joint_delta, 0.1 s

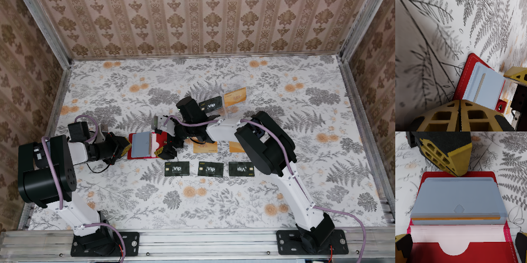R joints 43 137 90 6 -41 -29, 344 165 23, -3 87 -50, 100 4 0, 93. L joints 16 98 35 2 45 -36, 331 274 13, 50 -60 -62, 39 -48 78, 0. Camera -162 -1 947, 50 3 -86, 0 -100 -3

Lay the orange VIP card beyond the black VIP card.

R502500507487492493501 L498503503481490506501
